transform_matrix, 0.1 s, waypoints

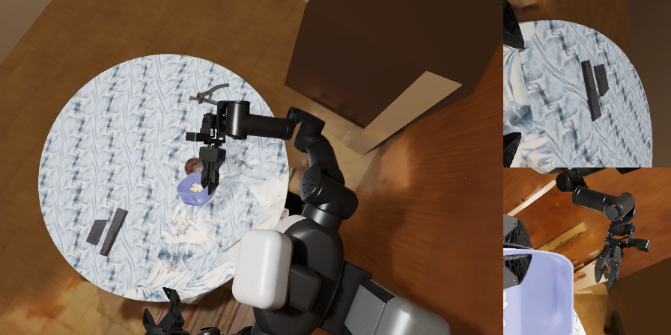R 347 -92 285, -31 92 -23, 88 18 -43, 4. L 371 346 208, 78 -19 -60, -24 -97 0, 92. Camera 188 -119 1281, 6 -12 -99, -91 -42 0
right matrix: 0.356 0.883 -0.306 0.347 0.336 0.184 0.924 -0.092 0.872 -0.432 -0.231 0.285; gripper: 0.004
left matrix: 0.582 -0.240 0.777 0.371 -0.147 -0.971 -0.190 0.346 0.800 -0.004 -0.600 0.208; gripper: 0.092

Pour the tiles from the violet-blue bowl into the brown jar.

right matrix: 0.395 0.870 -0.294 0.351 0.302 0.180 0.936 -0.092 0.868 -0.458 -0.192 0.288; gripper: 0.000
